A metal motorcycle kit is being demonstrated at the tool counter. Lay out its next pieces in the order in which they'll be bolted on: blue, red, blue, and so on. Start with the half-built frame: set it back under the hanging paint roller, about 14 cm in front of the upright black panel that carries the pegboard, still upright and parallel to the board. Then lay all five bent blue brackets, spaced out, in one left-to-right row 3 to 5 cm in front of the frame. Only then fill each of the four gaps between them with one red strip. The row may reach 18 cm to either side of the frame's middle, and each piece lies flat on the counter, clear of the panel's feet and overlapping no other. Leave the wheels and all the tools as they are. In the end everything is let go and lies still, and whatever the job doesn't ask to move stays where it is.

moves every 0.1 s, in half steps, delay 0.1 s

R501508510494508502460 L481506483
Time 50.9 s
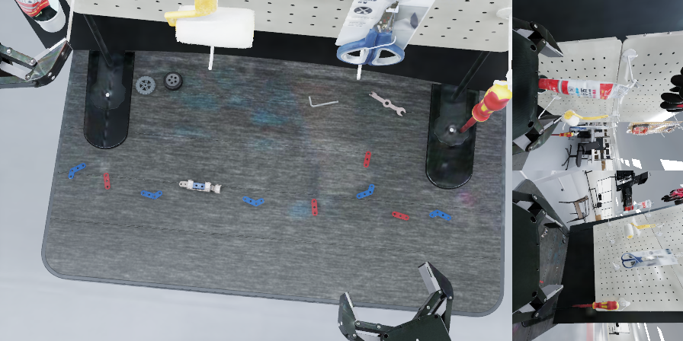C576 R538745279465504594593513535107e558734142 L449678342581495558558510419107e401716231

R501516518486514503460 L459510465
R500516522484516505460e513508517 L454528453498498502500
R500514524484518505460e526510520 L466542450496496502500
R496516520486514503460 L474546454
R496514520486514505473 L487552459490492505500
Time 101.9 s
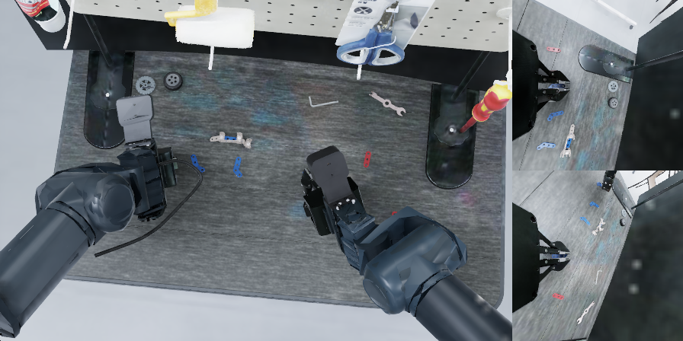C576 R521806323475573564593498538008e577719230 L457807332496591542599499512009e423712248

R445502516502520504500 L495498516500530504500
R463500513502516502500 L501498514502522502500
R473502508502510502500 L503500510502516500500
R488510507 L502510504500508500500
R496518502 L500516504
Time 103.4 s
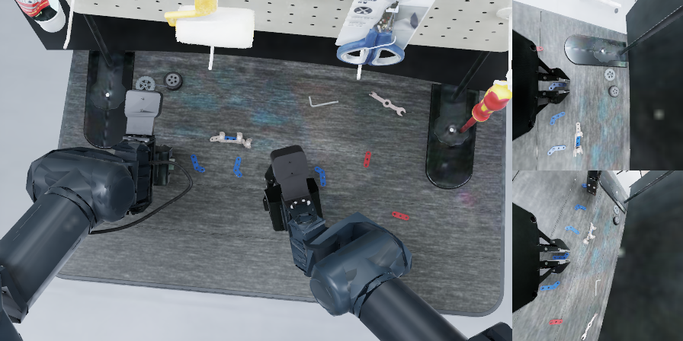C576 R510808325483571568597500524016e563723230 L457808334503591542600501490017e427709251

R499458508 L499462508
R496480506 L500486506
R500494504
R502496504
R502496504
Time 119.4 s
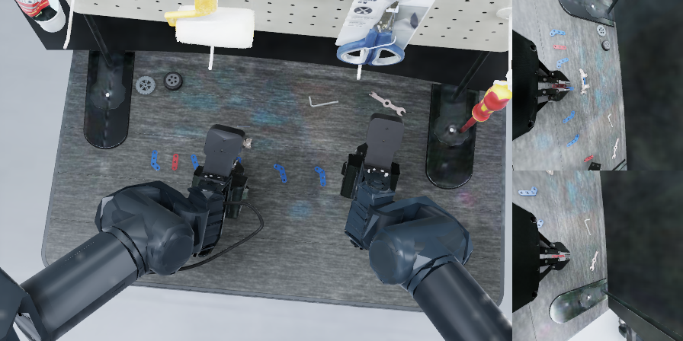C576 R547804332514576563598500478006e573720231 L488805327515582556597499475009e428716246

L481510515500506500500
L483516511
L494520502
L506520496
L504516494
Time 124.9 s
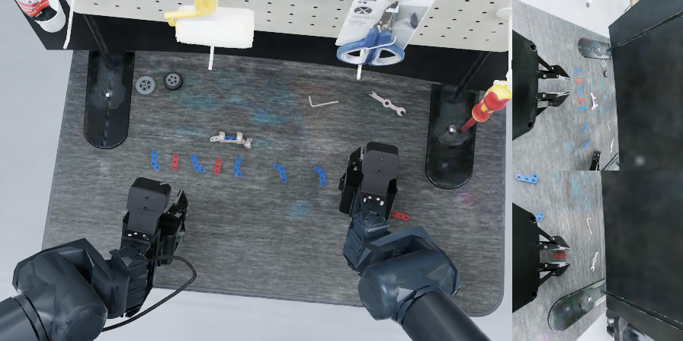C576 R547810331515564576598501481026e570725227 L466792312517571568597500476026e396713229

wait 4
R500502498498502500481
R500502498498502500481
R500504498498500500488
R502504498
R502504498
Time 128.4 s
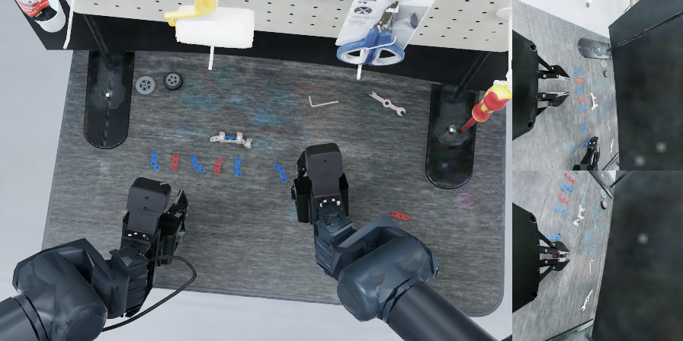C576 R520804329488564576599500515008e570722230 L466792312517571568597500476026e396713229

R439510493500476500500
R443510494500478498500
R437512495500474498500
R456508495500482500500
R476508498500490498500
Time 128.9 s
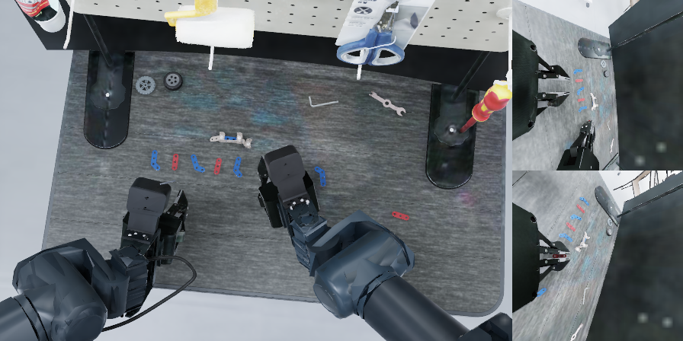C576 R504805328472564571593501536008e562721232 L466792312517571568597500476026e396713229

R476510498500490498500
R478514496500492500500
R496520498
R504522498
R500518494
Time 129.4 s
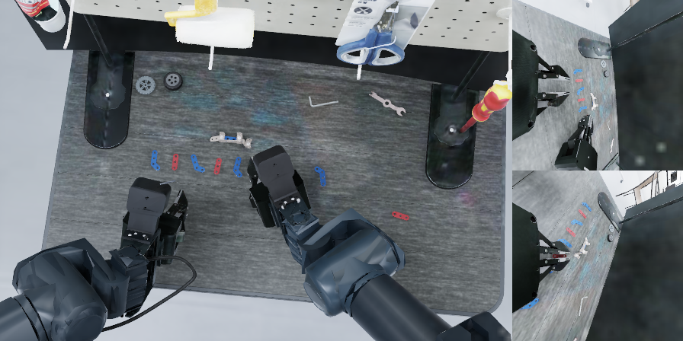C576 R500808328468564570591500541008e557721233 L466792312517571568597500476026e396713229

R500510494
R500506494
R500506494500500500509
R500506494500500500509
R500500494500500498507
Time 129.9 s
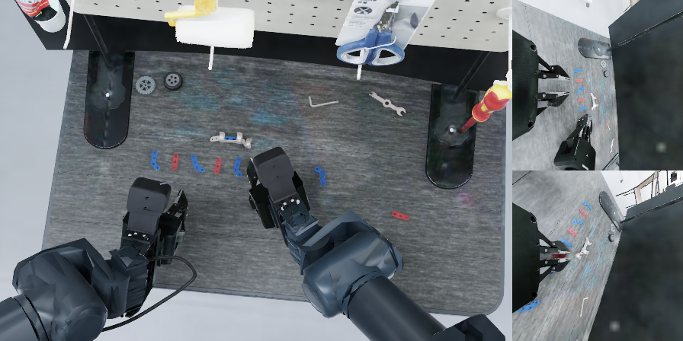C576 R500809328468564570591501541012e556721232 L466792312517571568597500476026e396713229

R500490498
R498476500
R500466502
R526474494498488500509
R549484484496480498509
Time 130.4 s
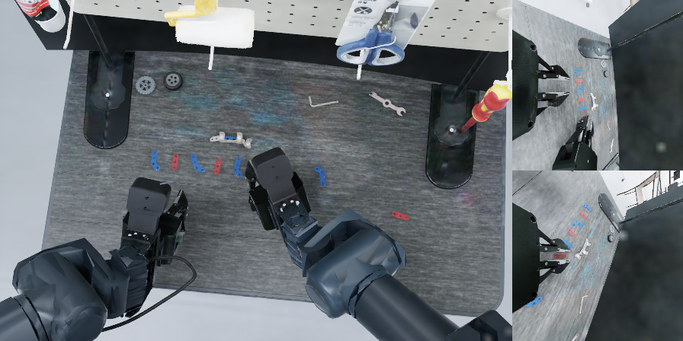C576 R501805326468565569591500542018e562720232 L466792312517571568597500476026e396713229

R571492481498478494506e581488490
R562490477498474496500e573488486
R560492477496478498500
R565494479496478496500
R563492479496476496500
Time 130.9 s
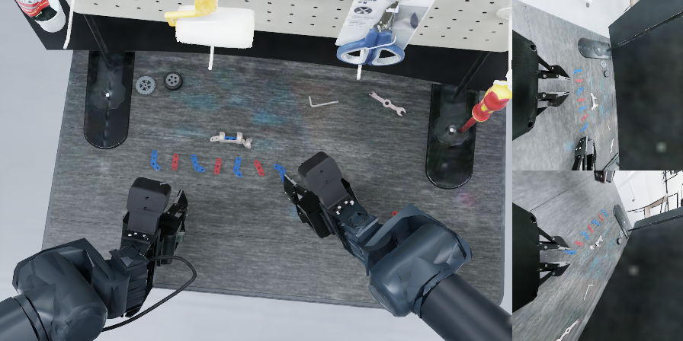C576 R517804321457568559580499560025e581716231 L466792312517571568597500476026e396713229

R565494479498478496500
R565494479498476496500
R566496477496476496500
R567494483498478494500
R567496481498478494500
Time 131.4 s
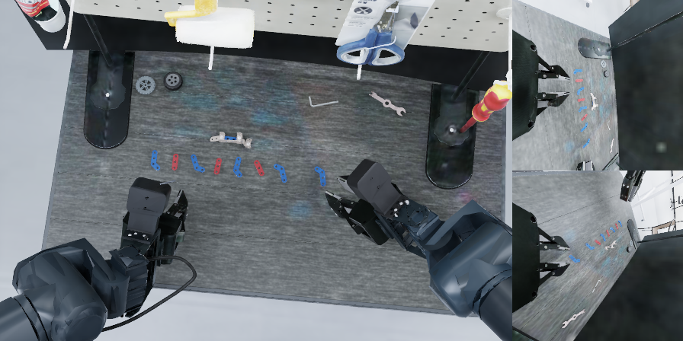C576 R534803314447572545565499576025e592711229 L466792312517571568597500476026e396713229

R567498481498478496500
R567498483498480496500
R543500491498488496500
R534498493498490496500
R529498490498488498500e507502491
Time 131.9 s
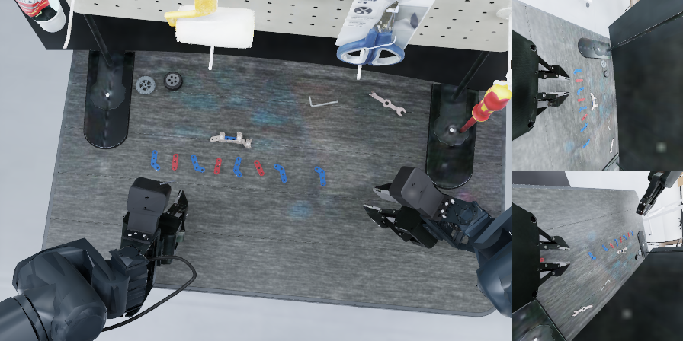C576 R547803309442575533549500587025e598707227 L466792312517571568597500476026e396713229

R536498493500490498500e507504489
R527500492500494500500
R523502492498494498500
R520502495
R516500497500496498500
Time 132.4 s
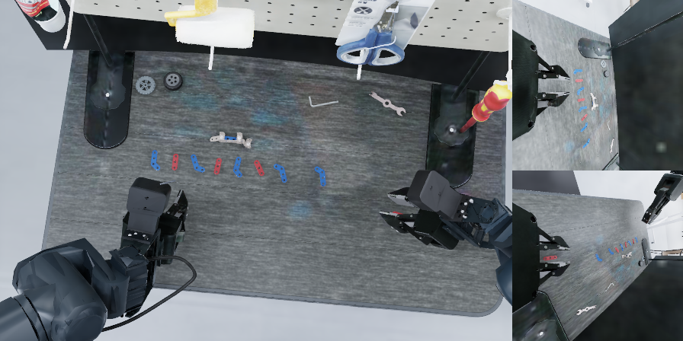C576 R554802308441576528543500590025e599707226 L466792312517571568597500476026e396713229

R516498497500494500500
R518498497500494500500
R516500497
R508500497
R506500500
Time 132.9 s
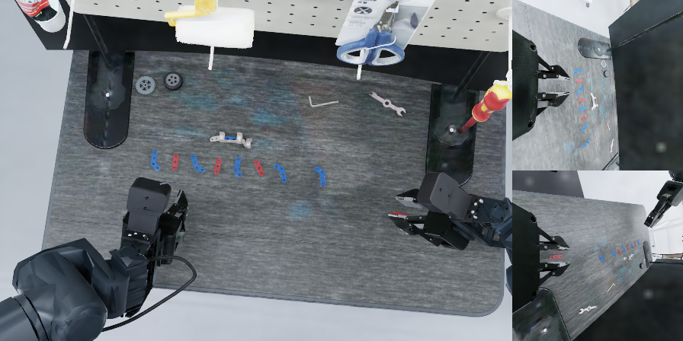C576 R557802307441576526540500592025e599707226 L466792312517571568597500476026e396713229

hold
hold
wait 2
R502512498500498498500
R504522498
R500526496
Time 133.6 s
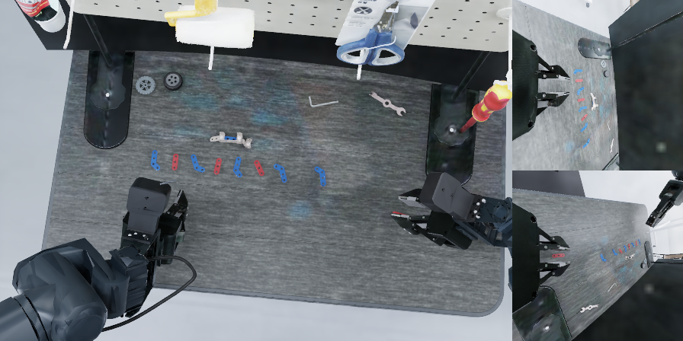C576 R558804307441577526539499592025e598708226 L466792312517571568597500476026e396713229

R500524496
R500518498
R500516498
R500512498
R498510498
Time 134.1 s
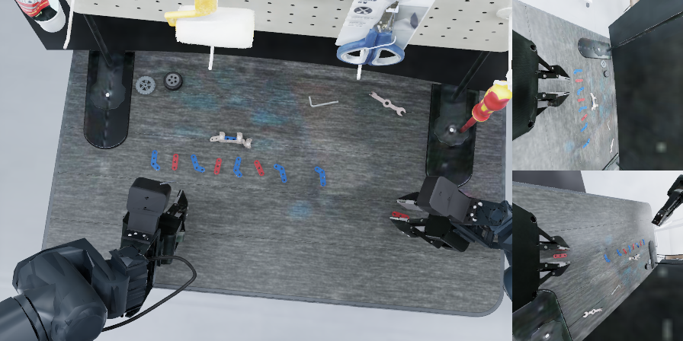C576 R558808306441577525539500592025e594711227 L466792312517571568597500476026e396713229

R496510500
R496510498
R498508498
R500504498
hold
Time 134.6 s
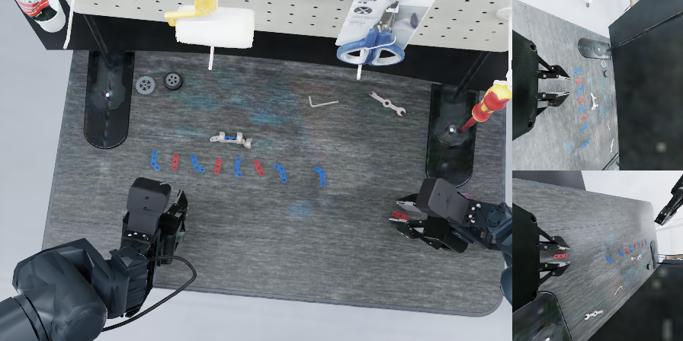C576 R558810306441577525539500592025e592712227 L466792312517571568597500476026e396713229

hold
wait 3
R498504500
R498508500
R500506498
R502506496
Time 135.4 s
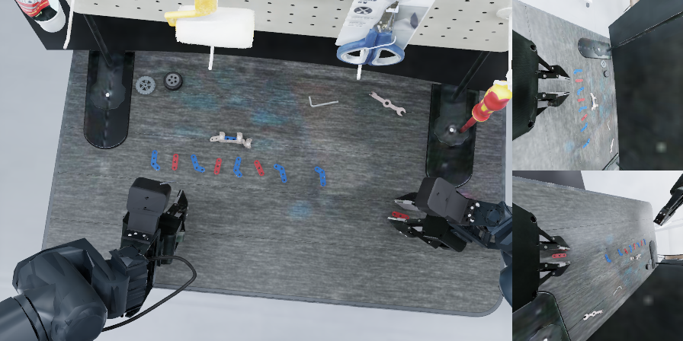C576 R558810307441576526539499592026e591713228 L466792312517571568597500476026e396713229

R502506496
R502506496
R502506496
R502506496
R502506496
R502506496
R502504496
R502502496
R502502496498498500481
R504502498498498500481
R504504500500500498489
R504504498
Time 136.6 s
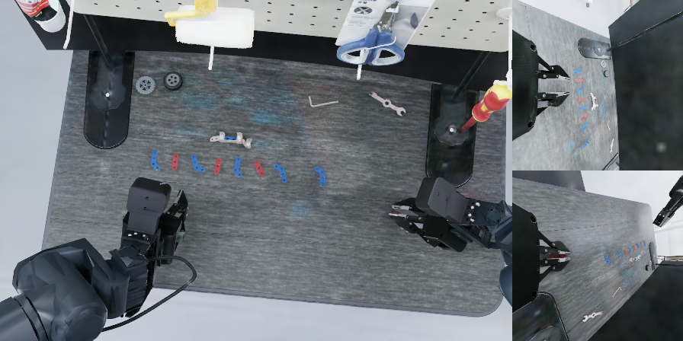C576 R557810307440576524538500592009e591713228 L466792312517571568597500476026e396713229

R504504498
R504504498
R504496498
R504490498
R502474500
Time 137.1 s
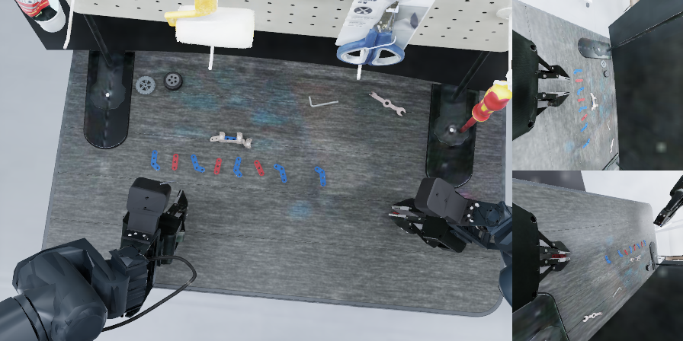C576 R558810306441577524538500592009e592712227 L466792312517571568597500476026e396713229

R500460504
R498470506
R496486504
R498496502
R502496504
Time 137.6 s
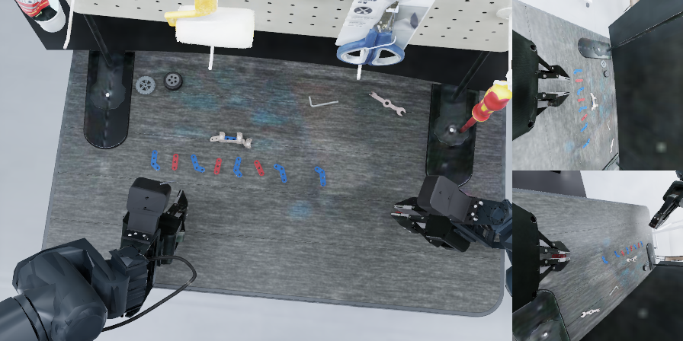C576 R557805306441577524538500593009e597709226 L466792312517571568597500476026e396713229

R502496506
R502496506
R502498504
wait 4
R481498509500510500500
R463496519500520500500
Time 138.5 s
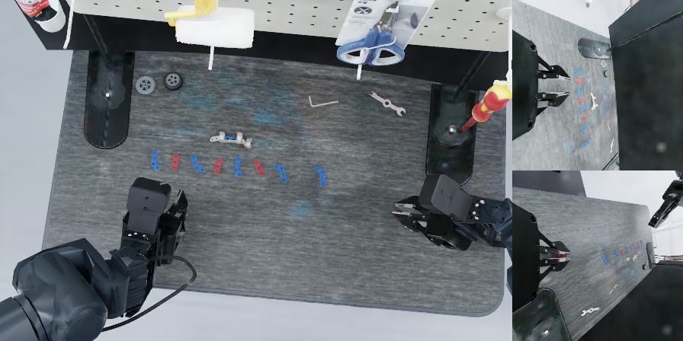C576 R558805307442577526540500592009e597708227 L466792312517571568597500476026e396713229

R440492523500526502500
R434492527500530502500
R449494516500516502500
R447498514500516502500
R446504522500530500500
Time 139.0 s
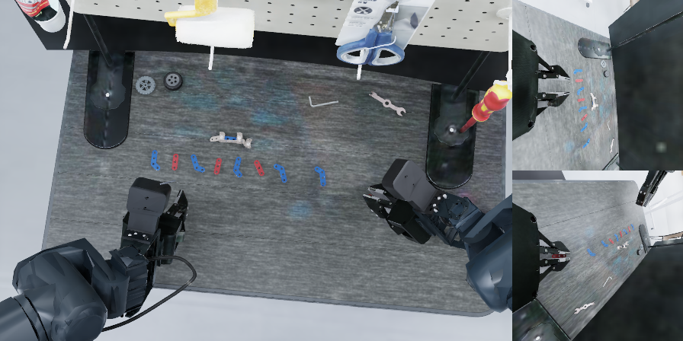C576 R546804313449577538559499581009e595709228 L466792312517571568597500476026e396713229

R447500512498518502500
R449502512498518502500
R448506524500530500500
R447504512500518504500
R455508513498518502500
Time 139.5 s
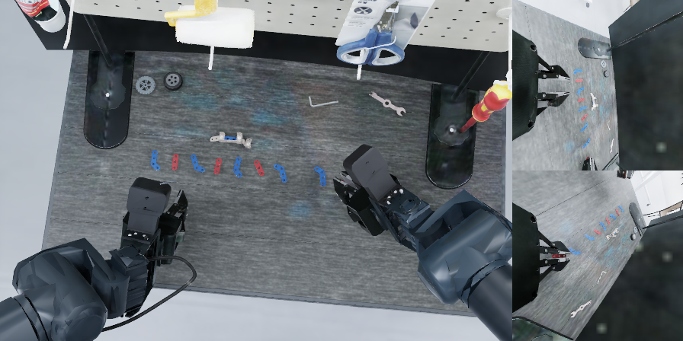C576 R533804319458576549576500565009e588712230 L466792312517571568597500476026e396713229

R454512526498530500500
R449506514500518502500e454526501
R463510511498516500500e456524499
R461516519498526500500
R449510516500520502500
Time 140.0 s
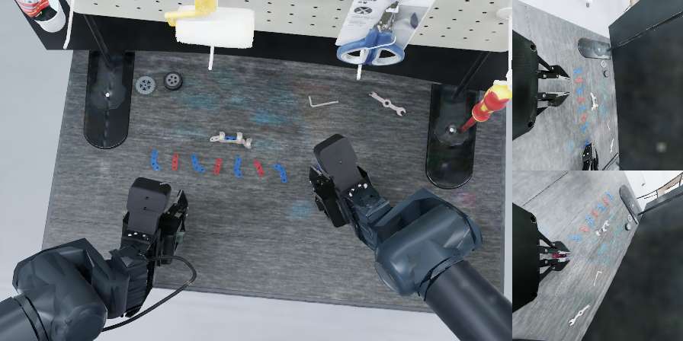C576 R521806325470576557588499547009e576717232 L466792312517571568597500476026e396713229

R471510508498514502500
R492516503498508500500
R494522498
R502522496
R500516494
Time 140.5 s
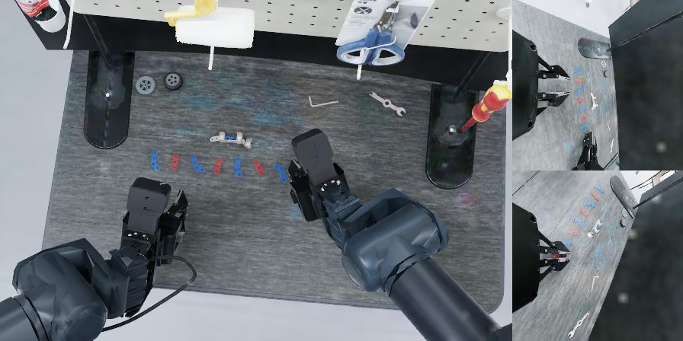C576 R518808327474576559591500541009e568719233 L466792312517571568597500476026e396713229

R498508496
R496506494
R498504496500500500509
R498504496500500500509
R498498496500500500506
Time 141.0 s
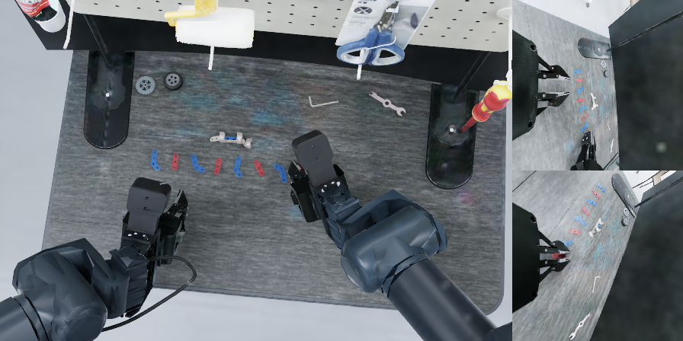C576 R518809327474577559591500541013e567719233 L466792312517571568597500476026e396713229

R498492496
R500480498
R502470500
R507456485500508502534
R516448471500516502534
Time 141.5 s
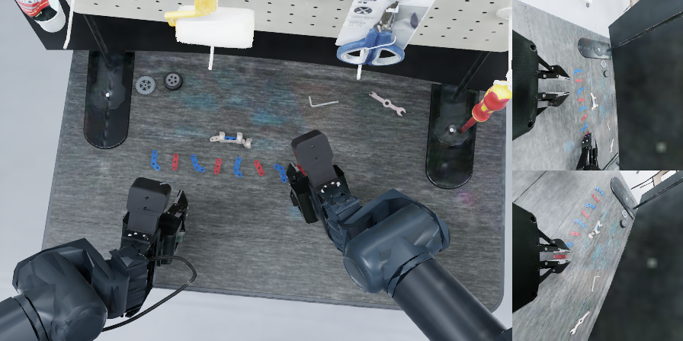C576 R518805325475577559592500539022e572719232 L466792312517571568597500476026e396713229

R520442448500522502522
R521430438500526502506
R521426434500528502500
R521424436500528502500
R509456459500514502500
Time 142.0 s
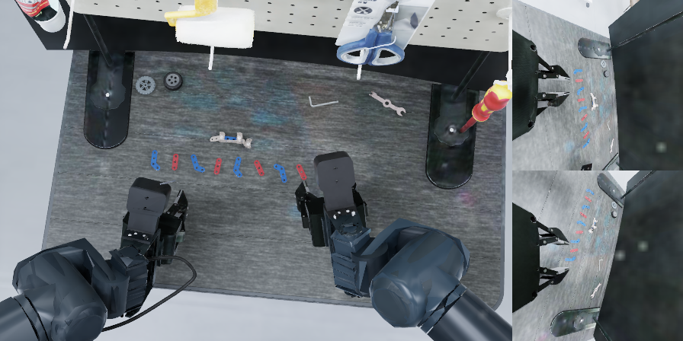C576 R526787311492577563599499513049e587721222 L466792312517571568597500476026e396713229

R499486488
hold
hold
hold
hold
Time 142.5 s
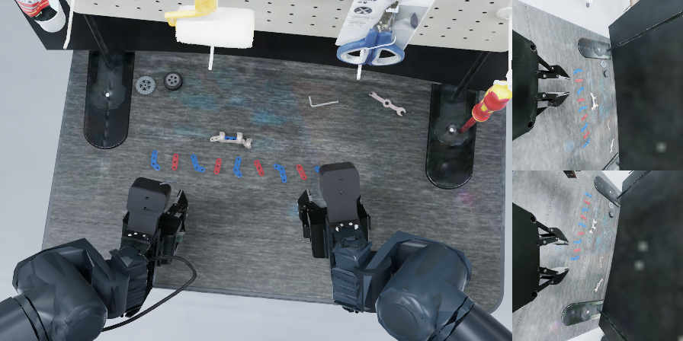C576 R526785309492577564599500512049e590721219 L466792312517571568597500476026e396713229

hold
hold
hold
hold
hold
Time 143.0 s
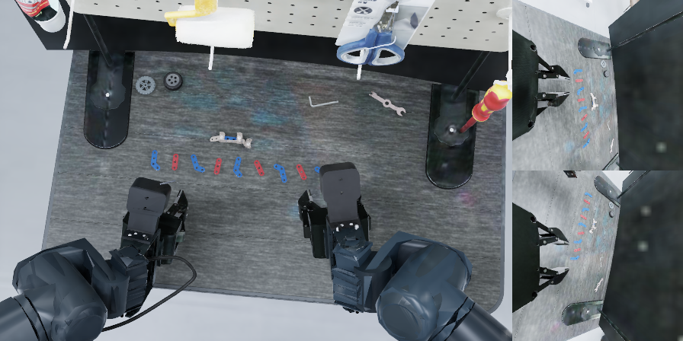C576 R526785309492577564599500512049e590721219 L466792312517571568597500476026e396713229

hold
hold
hold
hold
hold
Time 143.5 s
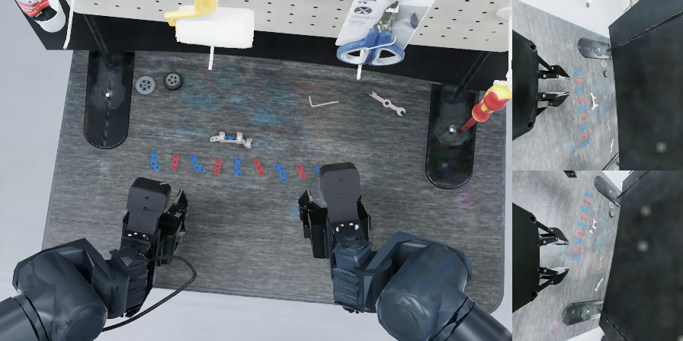C576 R526785309492577564599500512049e590721219 L466792312517571568597500476026e396713229

done
